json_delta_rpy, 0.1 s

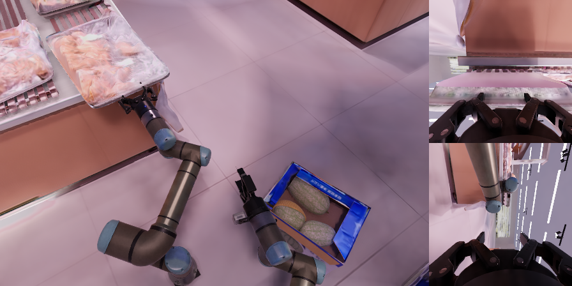R 319 326 665, 17 98 0, -1 0 100, 87. L 138 867 747, -4 100 8, -100 -4 -1, 87. Camera -21 -76 1600, 30 50 -82, 85 -52 -1

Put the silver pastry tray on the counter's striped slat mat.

{"left": {"position": {"x": -0.4, "y": 6.6, "z": 0.2}, "rotation": {"roll": 0.0, "pitch": 0.0, "yaw": -0.4}}}
